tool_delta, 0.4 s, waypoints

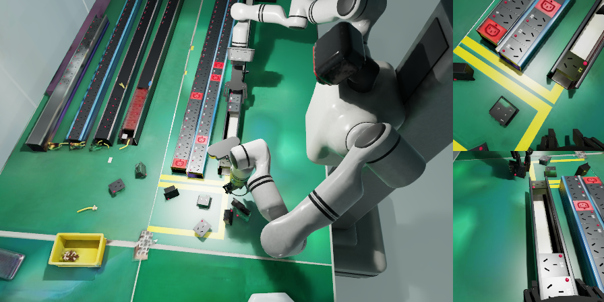R 32 944 809, -7 82 -57, -99 0 13, 61. L 26 935 408, -6 98 17, 89 -2 45, 31. Camera 1014, 0 86 51, 100 0 0

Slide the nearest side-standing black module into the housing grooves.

R500500500500500500460 L434506496527479458501
